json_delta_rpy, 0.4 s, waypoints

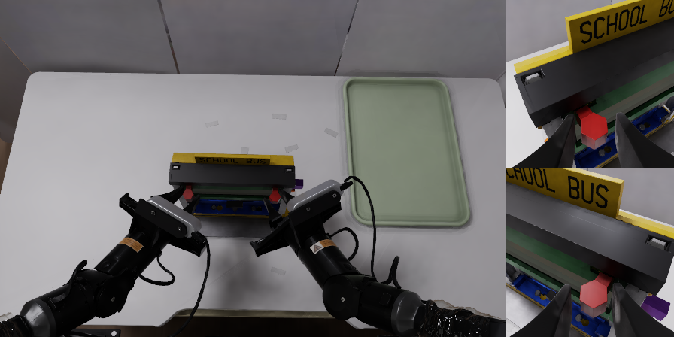R 266 -43 202, 78 45 -44, 50 -86 1, 27. L 264 115 202, 78 -46 -43, -51 -86 -1, 27. Camera 32 2 929, 37 0 -93, 2 -100 1

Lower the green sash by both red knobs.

{"right": {"position": {"x": 1.1, "y": -1.0, "z": -0.4}, "rotation": {"roll": 0.3, "pitch": 0.1, "yaw": -0.5}, "grip": 0.00}, "left": {"position": {"x": 0.2, "y": 3.3, "z": -3.2}, "rotation": {"roll": -0.1, "pitch": 0.8, "yaw": 0.7}, "grip": 0.00}}
